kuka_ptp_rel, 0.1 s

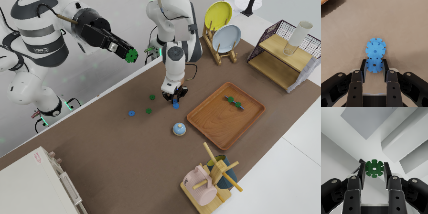R joints 44 -28 -16 -117 -105 153 -129, 560 -202 636, 100 6 6, 0 70 -71, 32. L joints -47 7 3 -134 3 142 -14, 416 117 13, 2 3 -100, -44 -90 -4, 32. Camera 877 -376 957, -42 36 -83, 65 76 -1

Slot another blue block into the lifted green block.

R: GRIP(0.0)
L: PTP_REL {A1 0.16, A2 0.03, A3 -0.16, A4 0.02, A5 -0.18, A6 -0.10, A7 0.17}
L: GRIP(21.0)
